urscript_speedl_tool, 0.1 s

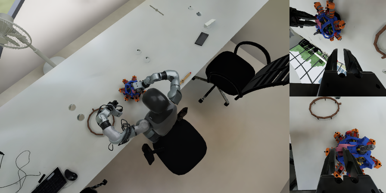R -81 1095 391, -67 70 -26, -35 1 94, 17. L -225 1035 285, 16 76 63, -64 56 -52, 15. Camera 1235, -1 95 30, 100 1 0

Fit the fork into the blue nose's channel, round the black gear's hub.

speedl(in_tool([-0.001, 0.013, 0.001, 0.00, 0.00, 0.00]), a=5) # right
rq_move(255) # right
speedl(in_tool([0.000, 0.000, 0.000, 0.00, 0.00, 0.00]), a=5) # left
rq_move(209) # left
